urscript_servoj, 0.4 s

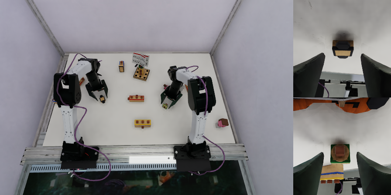R joints 11 119 81 -62 -12 49, 295 -187 26, -21 16 -97, -62 -78 1, 53. L joints -6 131 101 -74 7 -29, 347 228 26, -24 -10 -97, 40 -91 -1, 59. Camera -154 -36 928, 48 -3 -88, -2 -100 2
servoj([0.1940, 2.0764, 1.4124, -1.0888, -0.2014, 0.8528]) # right
rq_move(99) # right
servoj([-0.1112, 2.2845, 1.7669, -1.2851, 0.1170, -0.5080]) # left
rq_move(84) # left

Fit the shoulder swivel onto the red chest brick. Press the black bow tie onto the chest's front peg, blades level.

servoj([0.1930, 2.0743, 1.3839, -1.0591, -0.2080, 0.8529]) # right
rq_move(97) # right
servoj([-0.1157, 2.2725, 1.7009, -1.2201, 0.1189, -0.5163]) # left
rq_move(86) # left
